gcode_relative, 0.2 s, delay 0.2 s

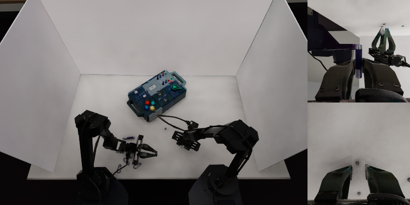R 209 -146 30, 6 11 -99, 50 86 13, 22. L 146 14 109, -17 -95 -27, 98 -17 -1, 12. Camera -127 5 1078, 51 0 -86, -3 -100 -2

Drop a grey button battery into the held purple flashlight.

T1 G91 G1 X0.0 Y0.0 Z0.0 A0.0 B0.0 C0.0 S21.6
T2 G91 G1 X0.0 Y0.0 Z0.0 A0.0 B0.0 C0.0 S0.0
